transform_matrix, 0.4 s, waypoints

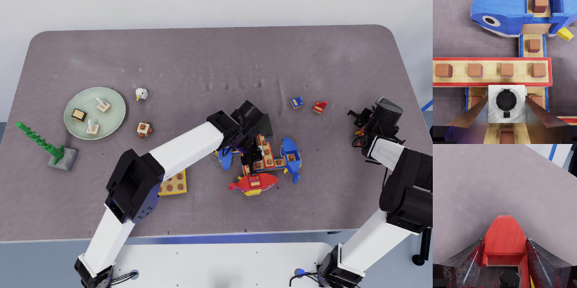R 450 -512 43, 63 -48 -60, -62 -79 -1, 40. L 339 -122 49, 7 -48 -88, -99 -15 0, 31. Camera 2 5 866, 41 -1 -91, 0 -100 1
right matrix: 0.469 -0.616 0.633 0.450 -0.380 -0.788 -0.485 -0.512 0.797 -0.013 -0.604 0.043; gripper: 0.040
left matrix: 0.132 -0.989 0.072 0.339 -0.865 -0.151 -0.478 -0.122 0.483 0.001 -0.875 0.049; gripper: 0.031

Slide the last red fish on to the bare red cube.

right matrix: 0.539 -0.564 0.626 0.446 -0.348 -0.825 -0.444 -0.502 0.767 0.021 -0.641 0.058; gripper: 0.000
left matrix: 0.160 -0.986 0.050 0.333 -0.898 -0.166 -0.408 -0.106 0.411 0.020 -0.912 0.025; gripper: 0.000
